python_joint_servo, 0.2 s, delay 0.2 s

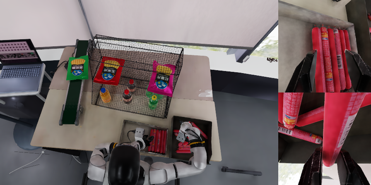R joints -34 -84 30 7 -53 -47 54, 288 -343 65, 37 -32 -87, 48 87 -12, 16. L joints -37 15 -67 -28 -89 2 72, 208 -110 65, 56 -57 -60, -20 -80 57, 38. Camera -10 -43 1113, 44 1 -90, 5 -100 1
right.servo_j([-0.596, -1.475, 0.523, 0.118, -0.927, -0.823, 0.944])
right.gripper.move(0.016)
left.servo_j([-0.653, 0.258, -1.176, -0.495, -1.556, 0.027, 1.254])
left.gripper.move(0.038)

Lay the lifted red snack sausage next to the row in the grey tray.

right.servo_j([-0.635, -1.512, 0.504, 0.119, -0.840, -0.872, 0.994])
right.gripper.move(0.004)
left.servo_j([-0.654, 0.256, -1.169, -0.511, -1.554, 0.027, 1.244])
